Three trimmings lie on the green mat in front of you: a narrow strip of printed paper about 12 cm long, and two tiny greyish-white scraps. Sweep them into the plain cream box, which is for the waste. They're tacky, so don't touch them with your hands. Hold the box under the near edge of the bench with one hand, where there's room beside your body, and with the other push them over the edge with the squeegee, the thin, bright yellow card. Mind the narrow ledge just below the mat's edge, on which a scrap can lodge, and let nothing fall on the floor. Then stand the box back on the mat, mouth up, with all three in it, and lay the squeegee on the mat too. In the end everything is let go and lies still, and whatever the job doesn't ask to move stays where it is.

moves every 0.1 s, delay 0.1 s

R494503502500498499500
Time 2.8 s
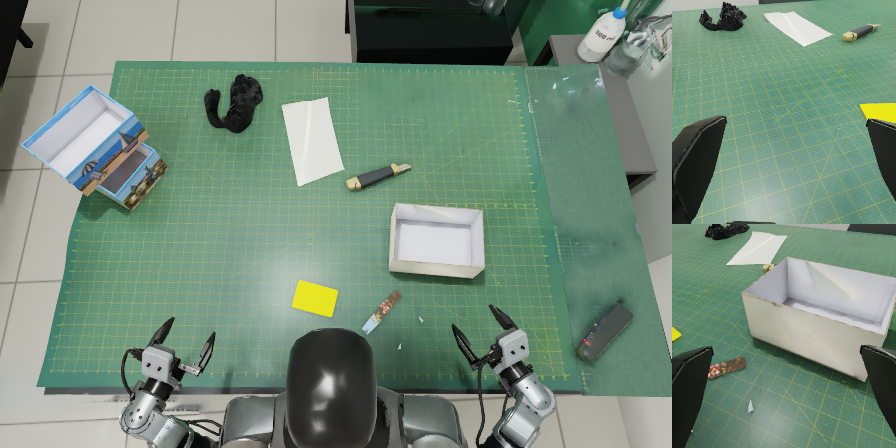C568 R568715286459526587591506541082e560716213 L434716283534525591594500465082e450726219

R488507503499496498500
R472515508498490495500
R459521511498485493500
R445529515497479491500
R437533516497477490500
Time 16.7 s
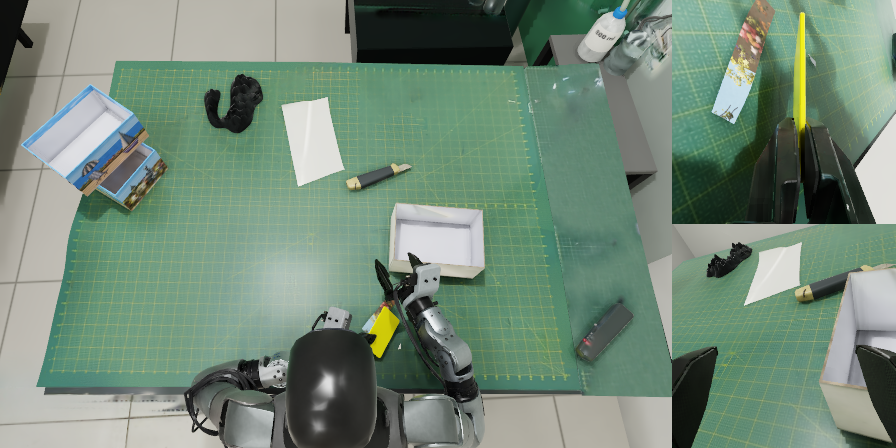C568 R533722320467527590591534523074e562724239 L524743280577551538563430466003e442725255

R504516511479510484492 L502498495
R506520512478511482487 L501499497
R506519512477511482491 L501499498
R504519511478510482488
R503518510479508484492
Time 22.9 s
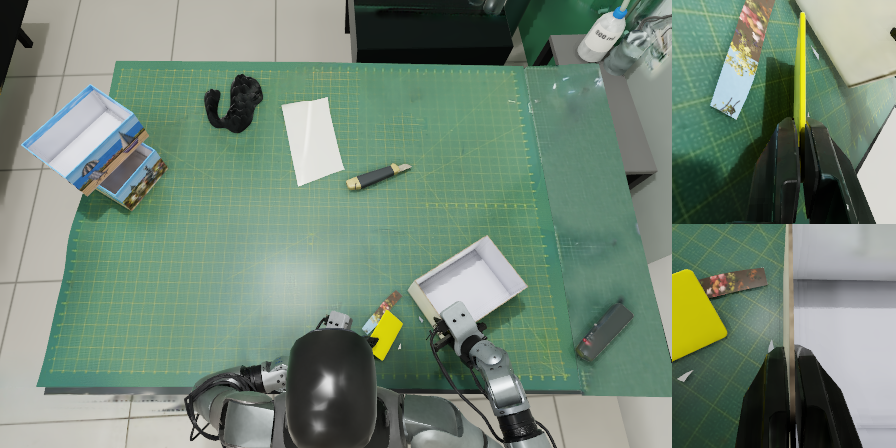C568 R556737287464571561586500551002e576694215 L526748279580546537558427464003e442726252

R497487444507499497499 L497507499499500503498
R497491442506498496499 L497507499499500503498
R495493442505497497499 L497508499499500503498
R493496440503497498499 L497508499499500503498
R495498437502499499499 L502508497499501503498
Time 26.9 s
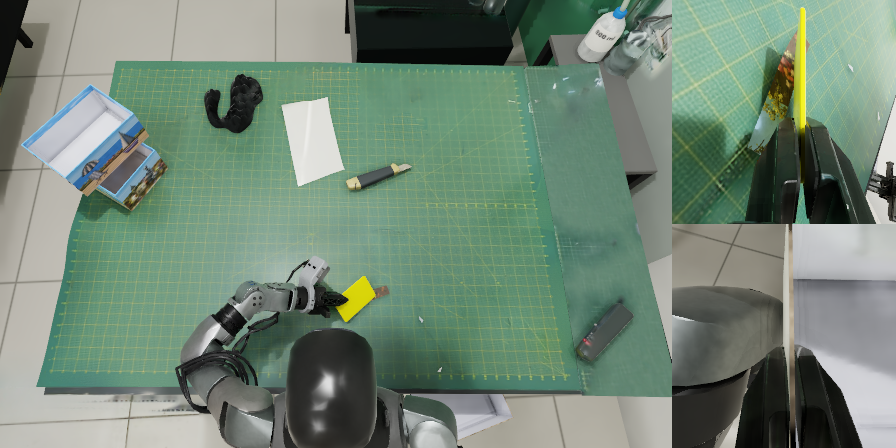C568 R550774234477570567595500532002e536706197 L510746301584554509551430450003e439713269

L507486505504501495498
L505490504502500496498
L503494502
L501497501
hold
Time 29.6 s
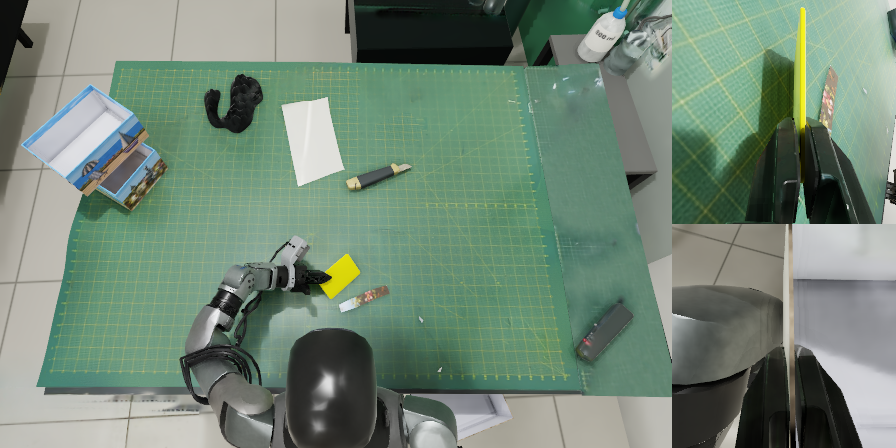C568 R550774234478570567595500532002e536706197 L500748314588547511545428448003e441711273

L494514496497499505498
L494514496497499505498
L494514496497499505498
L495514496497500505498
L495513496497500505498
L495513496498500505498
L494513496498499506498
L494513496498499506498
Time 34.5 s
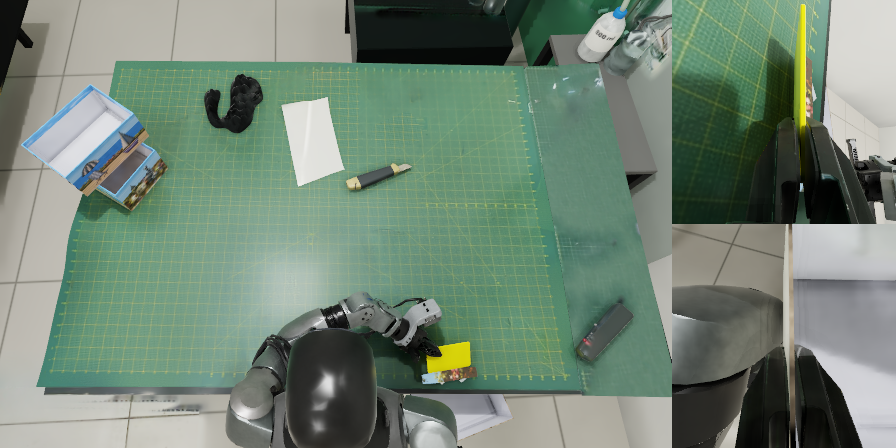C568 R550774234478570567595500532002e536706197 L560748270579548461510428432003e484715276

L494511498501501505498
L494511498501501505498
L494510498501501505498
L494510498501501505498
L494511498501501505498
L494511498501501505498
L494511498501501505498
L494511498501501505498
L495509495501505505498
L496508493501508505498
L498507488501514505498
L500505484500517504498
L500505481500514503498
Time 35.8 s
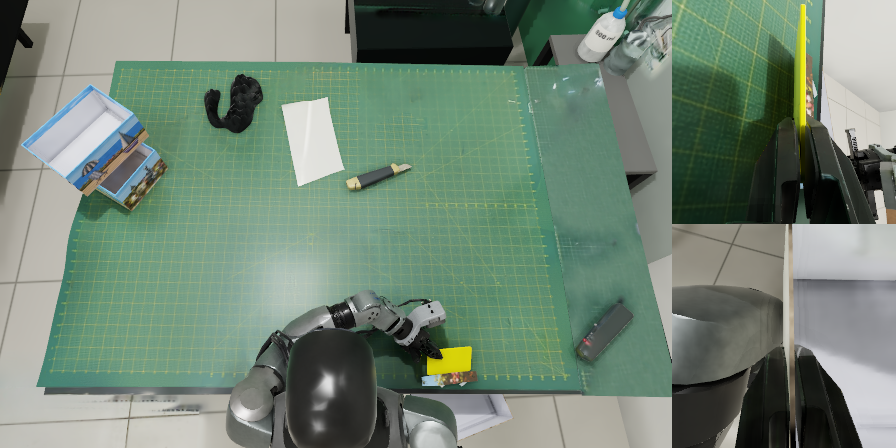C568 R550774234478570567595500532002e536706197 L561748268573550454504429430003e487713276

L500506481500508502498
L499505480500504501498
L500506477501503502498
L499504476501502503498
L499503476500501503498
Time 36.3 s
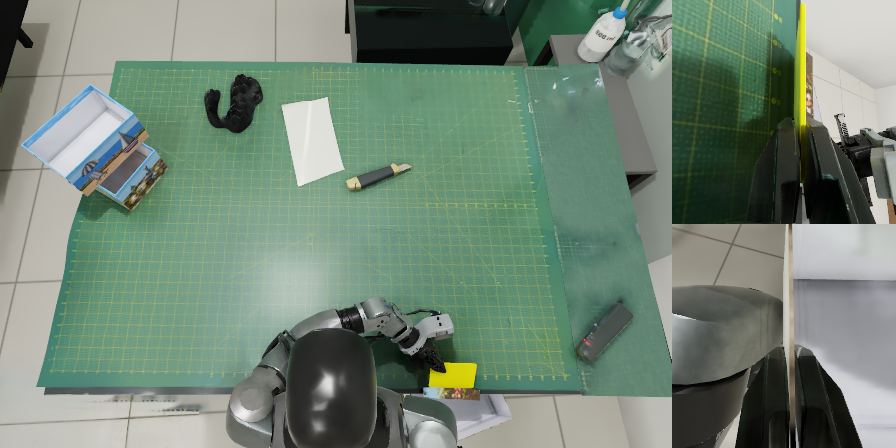C568 R550774234478570567595500532002e536706197 L562748260569550447497429430003e490712275

L498494478
L498484483
L502475490
L504473491497501497498
L504481493497501497498
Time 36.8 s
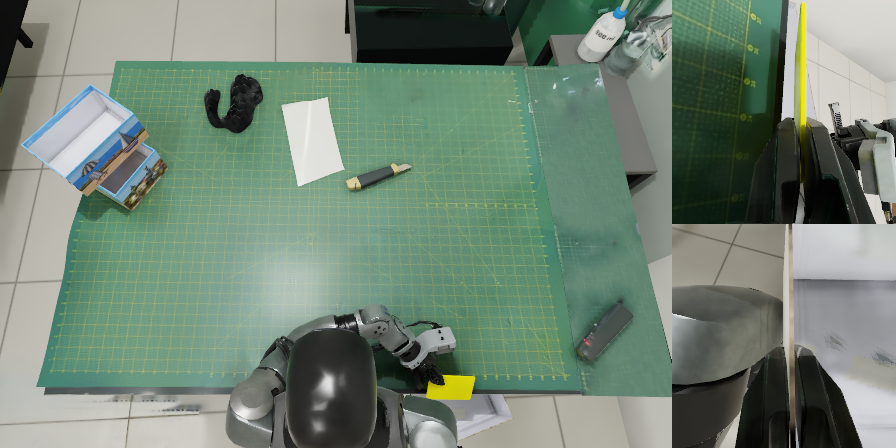C568 R550774234478570567595500532002e536706197 L560747255566556449502431428003e489715274

L504486494498501497498
L505489494498501496498
L505490494498501496498
L505491494497501496498
L504491494497501497498
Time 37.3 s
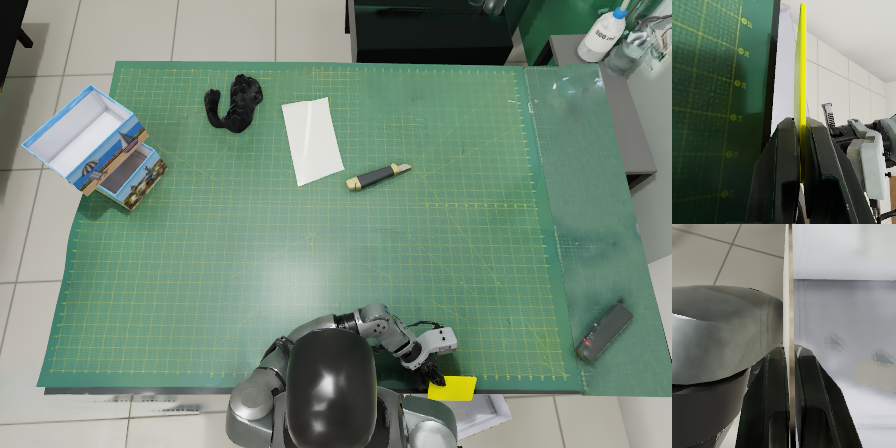C568 R550774234478570567595500532002e536706197 L560745254566556449501431427003e489714274

L503493496497501497498
L502495497
L502497499
hold
hold
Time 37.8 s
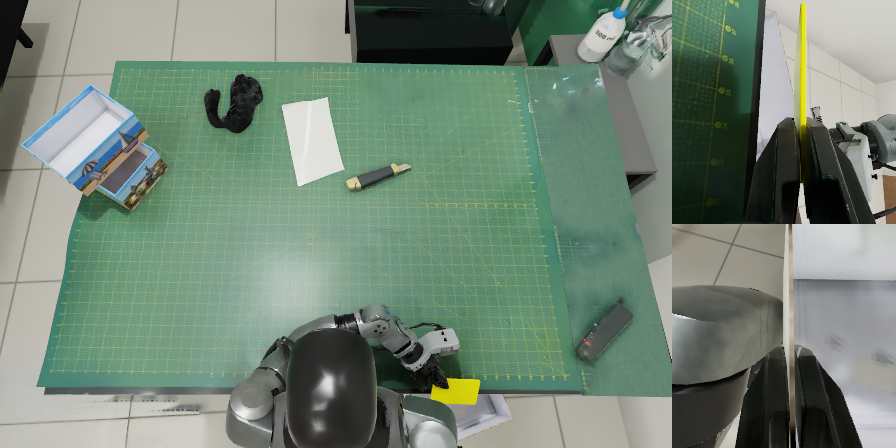C568 R550774234478570567595500532002e536706197 L561743253567552447499429429003e489714274

hold
hold
R502500498500502500499 L497500505500498500498
R504500497500503500499 L494499510500497500498
R510500492499508500499 L487496522500493500498
R516500488499513500499 L482494530500491501498
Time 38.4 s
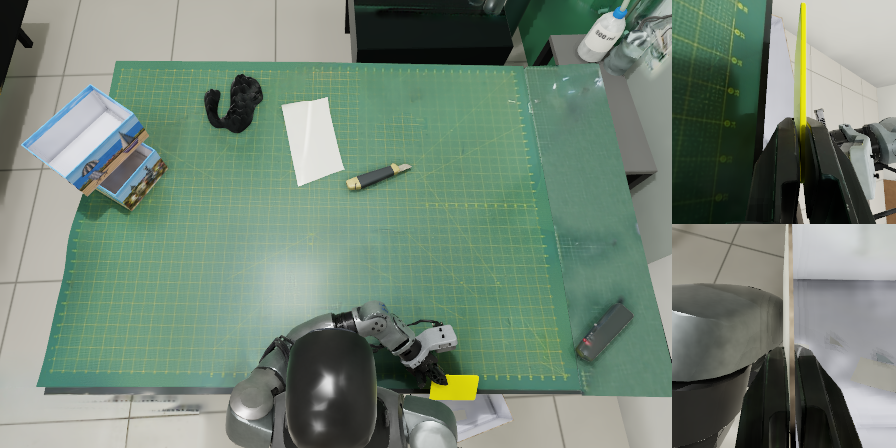C568 R550774233479571567595500530002e536706197 L560742256568552449501430429003e487715274

R523501483498518499499 L474493538499487500498
R527501480497522499499 L469492538499486499498
R527494480497522499499 L463495533498485499498
R527487481498521499499 L461497526498486498498
R523470487500516499499 L458500521498486498498
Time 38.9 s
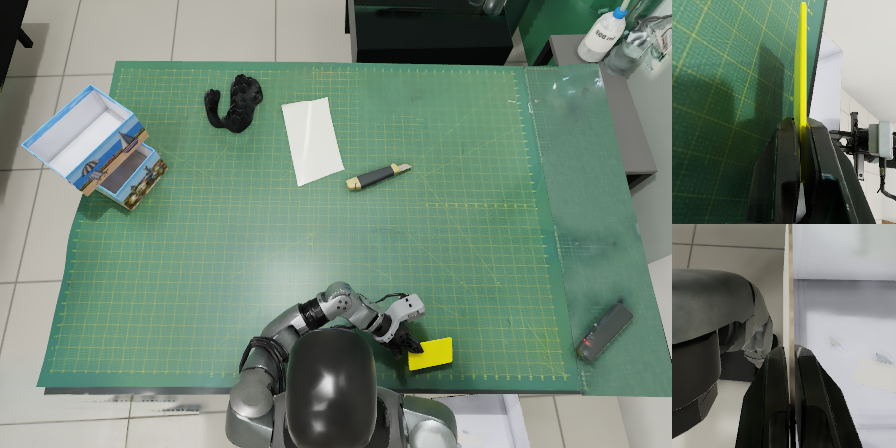C568 R559774225496573568600501504002e535703196 L547742272577552464517429432003e473718276

R520457494502511499499 L456501519498486497498
R517444499503507499499 L456502517498486497498
R515437504505505500499 L457503517499486497498
R514434507505503500499 L465503515499489497498e472506481
R514434508506502500499 L470505514500490498498e479504483
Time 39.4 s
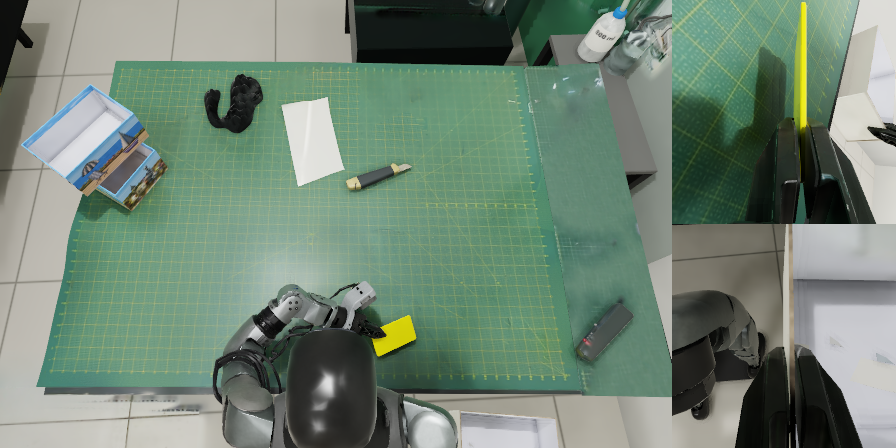C568 R566753220506574567600500490002e530689192 L528744281585549479529425441003e455723270

R511444514505497499499 L480510510500494500498
R508453519505492499499 L485514507501496501498
R502470529503482499499 L493513503
R499482534502476499499 L495513502
R495492539501470498499e529503499 L497510500
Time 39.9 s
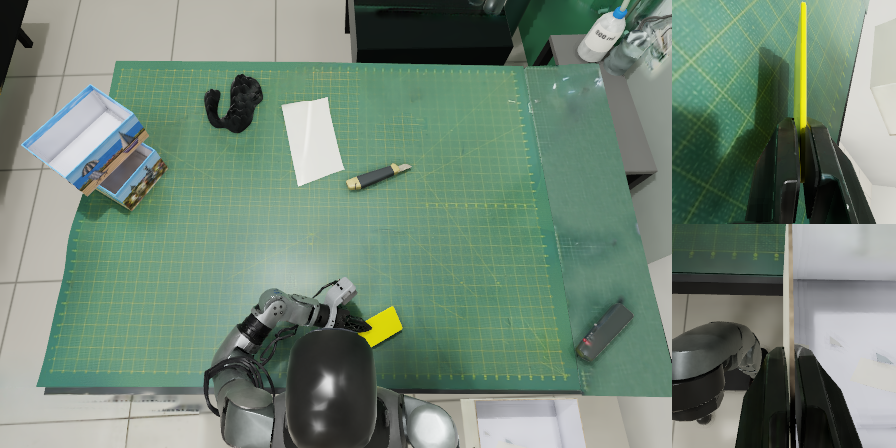C568 R568733227496570571600501504002e533675191 L522746284588546486531424443003e450724266

R494496540501469498499e534508501 L497508499
R494499543500470498499 L497507499
R494500545499472498499 L497506499
R496501553499477498499 L497506499
R497501558500481498499 L497505498
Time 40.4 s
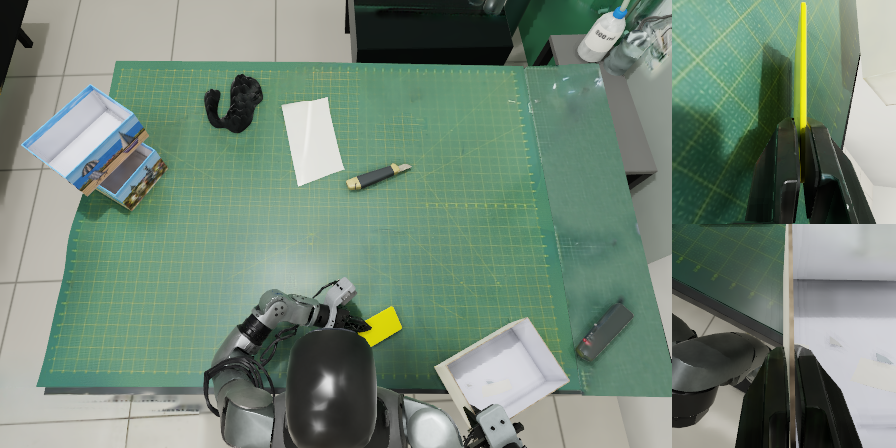C568 R565733247464569563587501549002e551677193 L522747285587546486531424443003e450724266

R498502560500485498499 L498504498
R499503559501488499499 L498502499
R500507546500493499499
R502510535500496500499
R504514518e511517515
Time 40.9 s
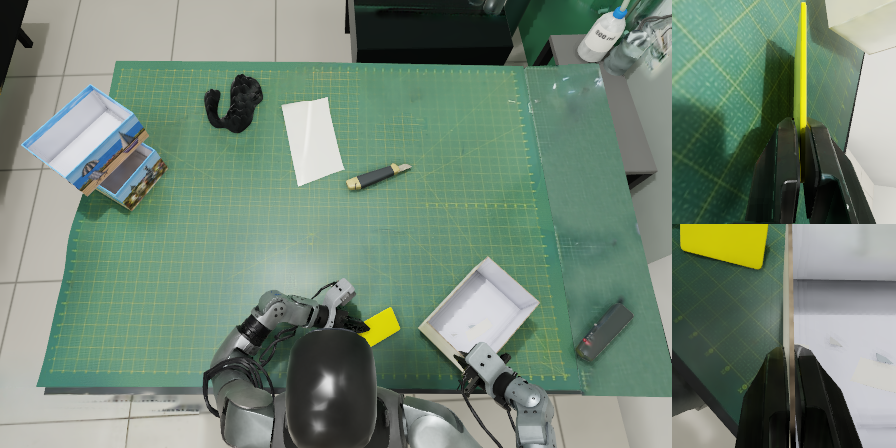C568 R564735270451570552573500569002e572683205 L522748284587548486532424443003e450724265

R504513511e505516508
R504510504
R503506502
R503502502
R503501502
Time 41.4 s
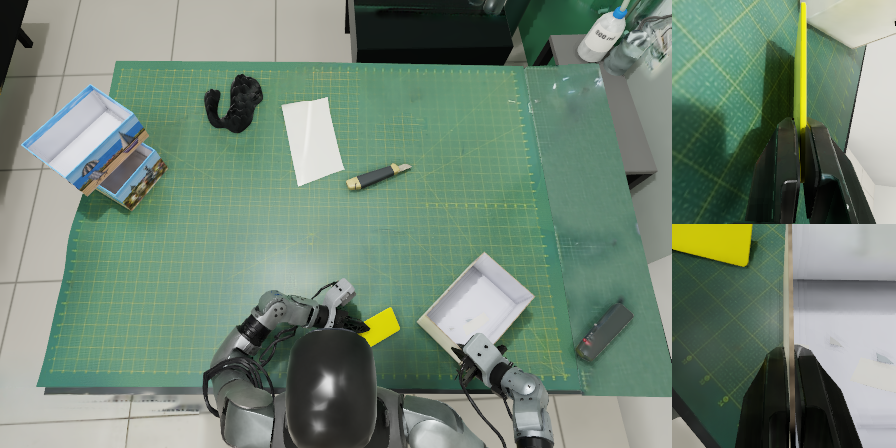C568 R564739274451570552573501569002e575687209 L522748284587548486532425443003e450724265

R503500503
R503500503
R502500502
R502499501
R502499501
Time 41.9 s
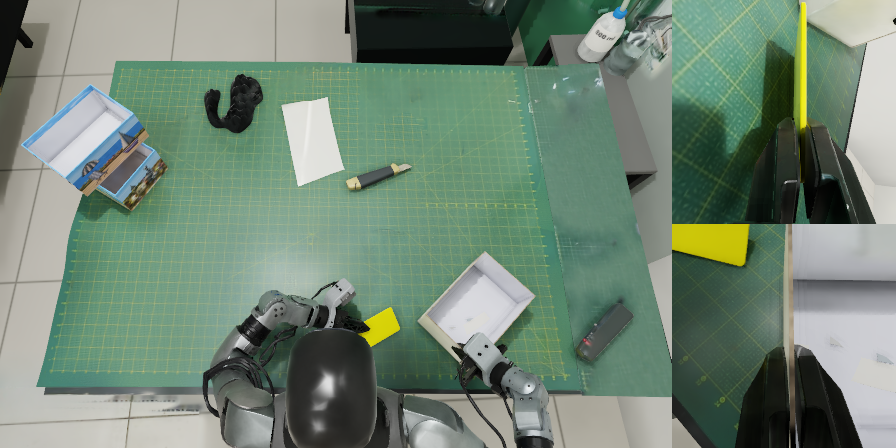C568 R565739274451570552573500569002e575687209 L522748284587548486532425443003e450724265

R501499501
hold
hold
hold
hold
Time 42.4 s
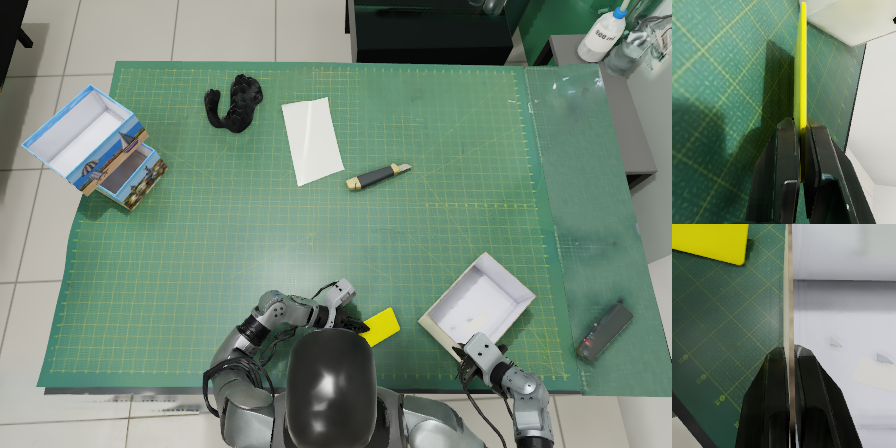C568 R565739274451570552573500568002e575687209 L521748284587548486532424443003e450724265

hold
R500500501501500500533 L500500501500500500538
R500500501501500500533 L500500500500500500538
R500500500500499500524 L500500501500499500527
R499500500500499500505 L501500501500499500508
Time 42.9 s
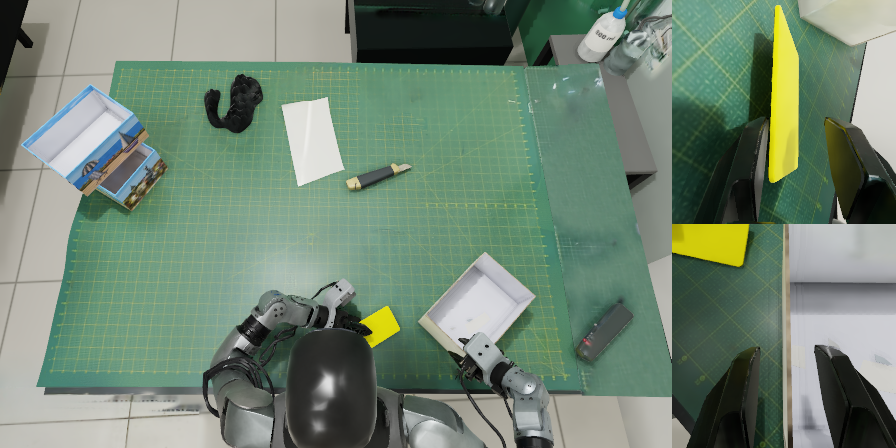C568 R565739274451570552573500568032e575688209 L521749284587548486532425443035e450724265

hold
hold
hold
R500495499 L496499501
R501490498 L491499501
R502476497 L480495502
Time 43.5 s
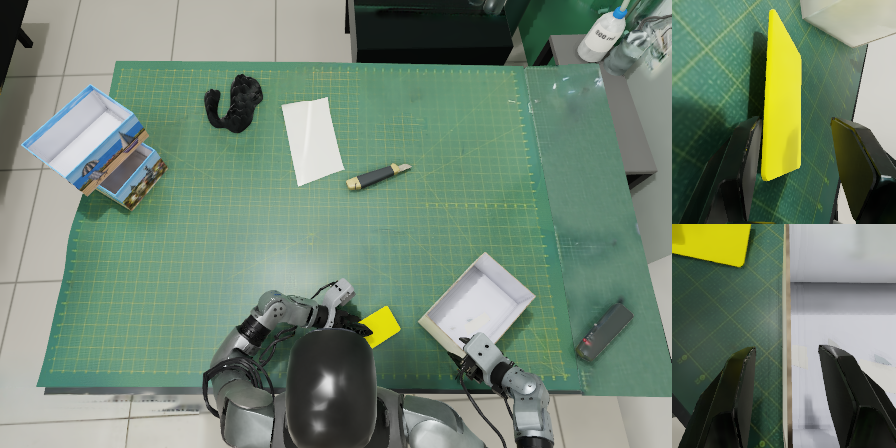C568 R565739274452570552573500568034e574687209 L521749285587548487533425443039e449723265

R501465497 L473491503
R501462497 L470480503
R501464499 L472471502
R501476500 L480470500
R501486501 L486475501
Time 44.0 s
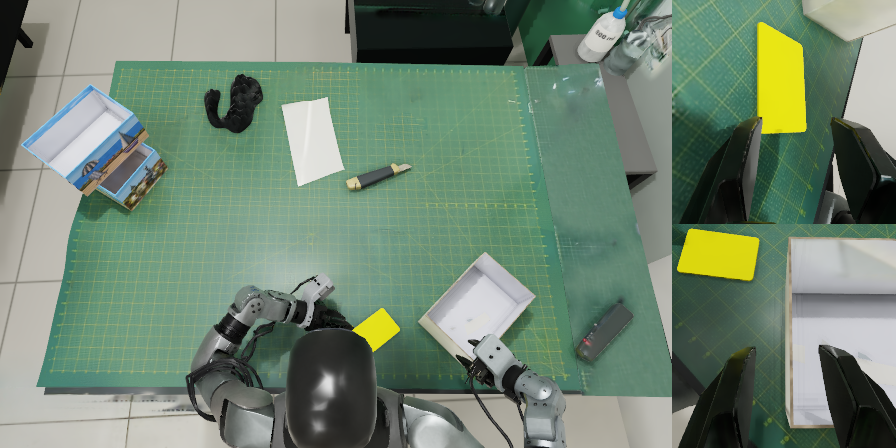C568 R566727272452571551573500569034e573680206 L509742287587548487534425444039e442719265

R500494501 L493485500
R500497500 L496493501
R500498500 L499498500
hold
hold
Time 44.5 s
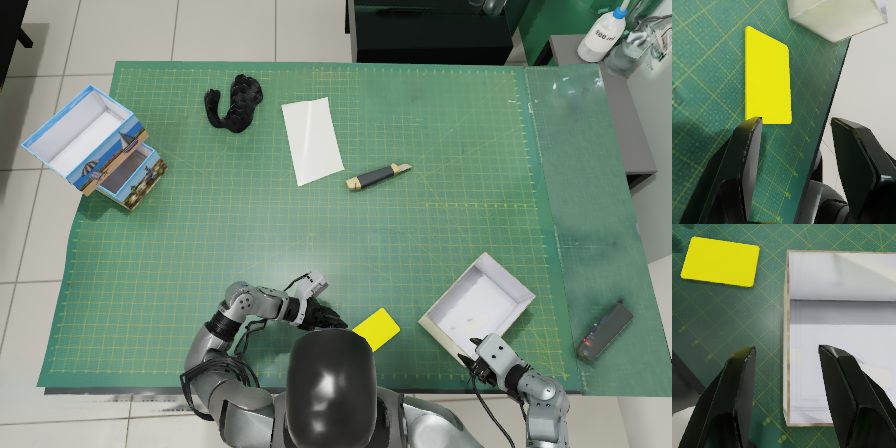C568 R566724272451570552572499569034e572679206 L507737286587547486532424444039e439717265

L498500501
hold
hold
hold
hold
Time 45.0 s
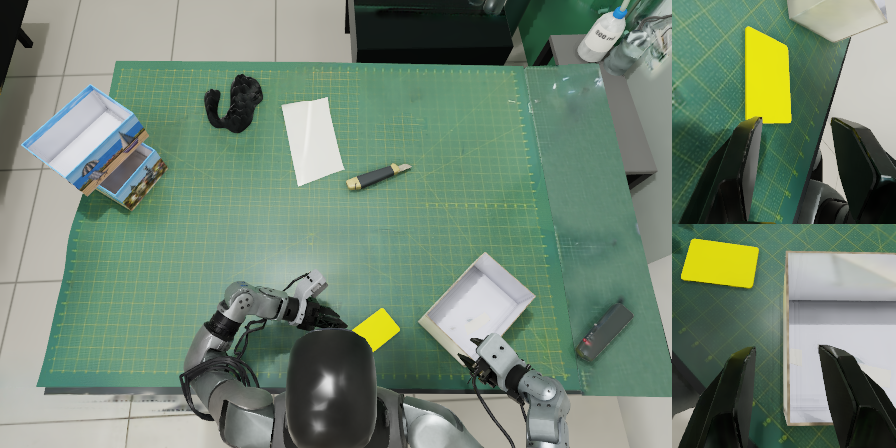C568 R566724272451570552573499568034e572679206 L507737287587547486532424444039e439717265

hold
hold
hold
hold
hold
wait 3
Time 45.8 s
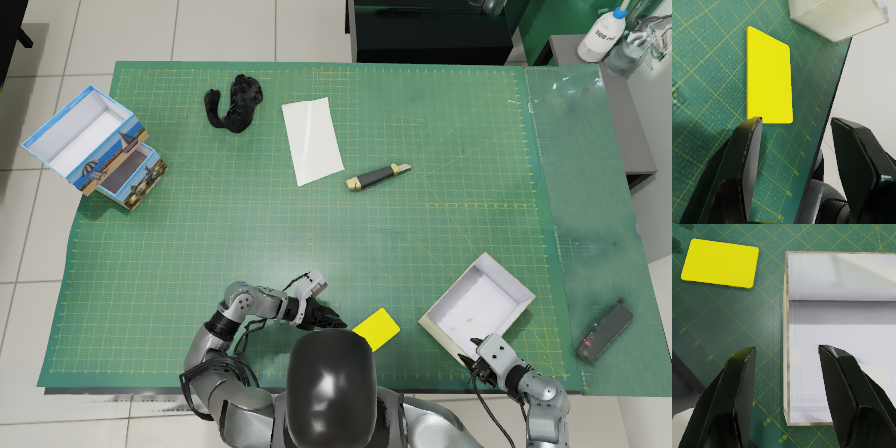C568 R566724272451570552573499568034e572679206 L507737287587548486533424443039e439716265

hold
hold
hold
hold
hold
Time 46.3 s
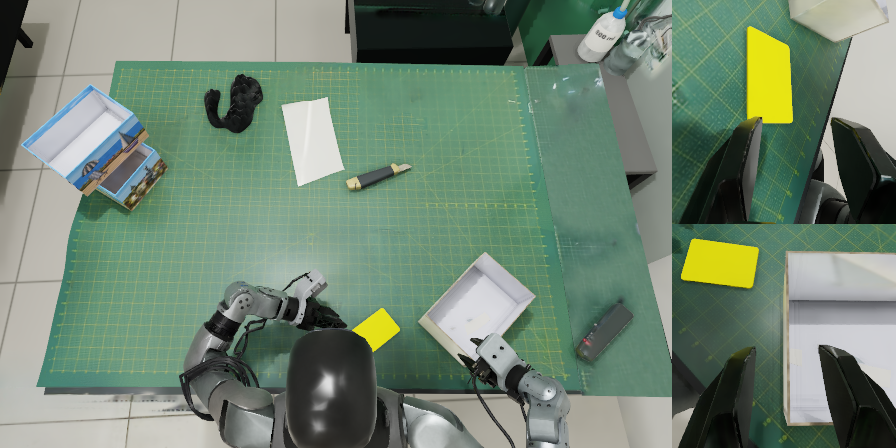C568 R566724272451570552573499568034e572679206 L507737287587548486533424443039e439716265

done
